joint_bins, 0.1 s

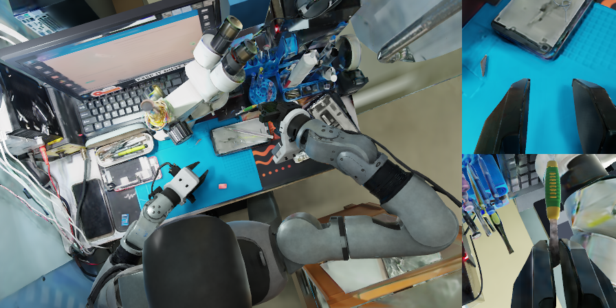R joints -100 -118 90 -41 -37 -22 22, 257 -165 227, 62 33 -71, 0 91 42, 6. L joints -2 45 -35 -40 -17 35 -14, 169 10 54, 39 -73 -56, -88 -47 0, 26. Camera 161 -55 851, 3 -3 -100, -28 -96 2

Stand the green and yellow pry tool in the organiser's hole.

128 128 128 129 128 128 128 0 128 128 128 128 128 128 128 77
